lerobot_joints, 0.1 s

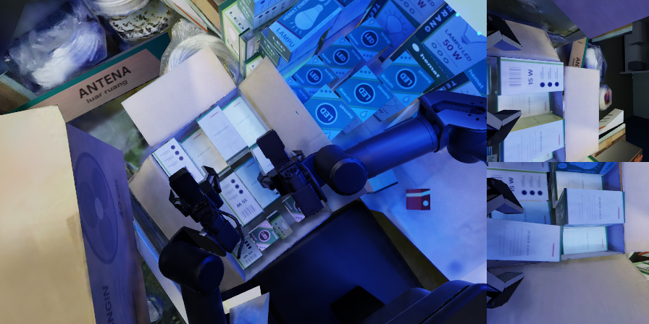R joints -62 -24 86 -104 -128 9 -88, 409 8 147, 35 -6 -93, -1 -100 6, 82. L joints -16 30 -14 -112 80 62 61, 497 212 164, 65 2 -76, 4 -100 0, 83. Camera 386 133 1175, 8 -5 -100, -55 -83 0
{"right_j1.pos": -62.1, "right_j2.pos": -23.8, "right_j3.pos": 86.1, "right_j4.pos": -103.7, "right_j5.pos": -127.7, "right_j6.pos": 9.0, "right_j7.pos": -87.8, "right_grip.pos": 77, "left_j1.pos": -16.4, "left_j2.pos": 29.6, "left_j3.pos": -13.8, "left_j4.pos": -112.5, "left_j5.pos": 80.4, "left_j6.pos": 62.4, "left_j7.pos": 61.2, "left_grip.pos": 78}

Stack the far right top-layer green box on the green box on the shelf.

{"right_j1.pos": -65.4, "right_j2.pos": -22.3, "right_j3.pos": 90.7, "right_j4.pos": -101.5, "right_j5.pos": -130.2, "right_j6.pos": 6.7, "right_j7.pos": -86.4, "right_grip.pos": 76, "left_j1.pos": -15.9, "left_j2.pos": 29.9, "left_j3.pos": -13.0, "left_j4.pos": -112.0, "left_j5.pos": 80.3, "left_j6.pos": 62.2, "left_j7.pos": 61.2, "left_grip.pos": 79}
